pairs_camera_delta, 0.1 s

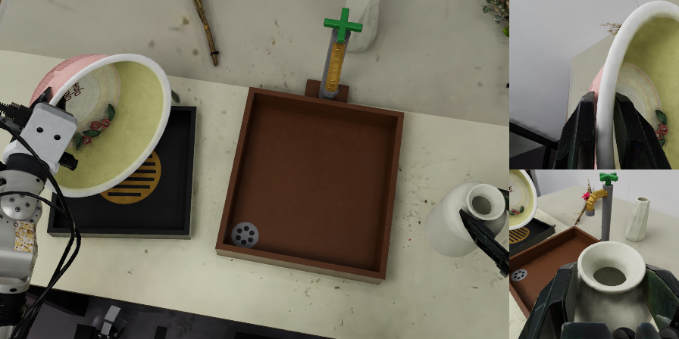R 271 42 733, -56 -65 52, 82 -53 21, 45. L -255 -92 785, 10 -84 54, 81 38 44, 11. Camera 941, 0 -34 -94

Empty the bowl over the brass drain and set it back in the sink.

R: position x=+0 y=+0 z=+0 grip=-28 | L: position x=+1 y=+2 z=-38 rotation rx=+16.3 ry=-12.6 rz=+2.3 grip=-11
